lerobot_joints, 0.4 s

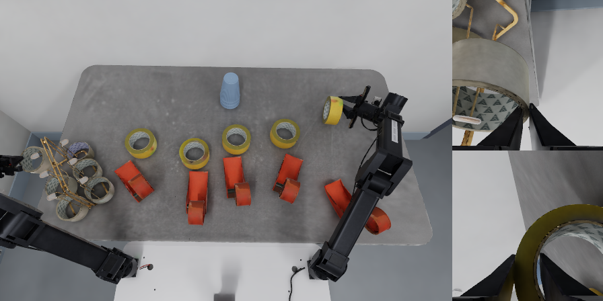R joints -29 151 130 -24 -65 72, 601 -451 95, 68 66 -33, -51 10 -85, 20. L joints 63 125 112 -63 42 -117, 320 670 140, 66 -14 -73, 12 99 -8, 5. Camera 0 1 907, 42 -1 -91, 1 -100 1
{"right_j1.pos": -29.0, "right_j2.pos": 151.1, "right_j3.pos": 130.1, "right_j4.pos": -24.5, "right_j5.pos": -65.3, "right_j6.pos": 71.5, "right_grip.pos": 23, "left_j1.pos": 62.9, "left_j2.pos": 124.8, "left_j3.pos": 112.4, "left_j4.pos": -63.1, "left_j5.pos": 42.1, "left_j6.pos": -117.3, "left_grip.pos": 5}

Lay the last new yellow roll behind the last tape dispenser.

{"right_j1.pos": -29.8, "right_j2.pos": 151.7, "right_j3.pos": 136.4, "right_j4.pos": -32.0, "right_j5.pos": -65.5, "right_j6.pos": 69.5, "right_grip.pos": 0, "left_j1.pos": 63.2, "left_j2.pos": 131.4, "left_j3.pos": 111.7, "left_j4.pos": -61.1, "left_j5.pos": 46.6, "left_j6.pos": -108.5, "left_grip.pos": 0}
